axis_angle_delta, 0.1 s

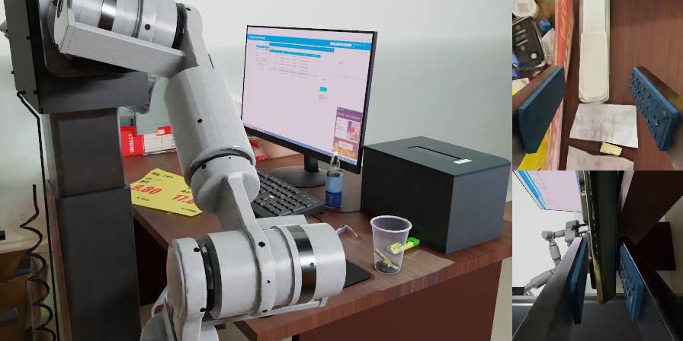R 116 -288 10, 60 80 1, 1 0 -100, 19. L 485 475 90, 2 -41 -91, -100 -9 2, 46. Camera -190 -1016 460, 47 83 -30, 87 -49 -1

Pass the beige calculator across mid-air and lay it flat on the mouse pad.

right position: -0.2 0.0 0.0; rotation: -0.50 -0.87 -0.04 0.5; gripper: 4.1
left position: -0.1 -0.5 -1.2; rotation: 0.80 0.52 0.30 0.4; gripper: 4.6
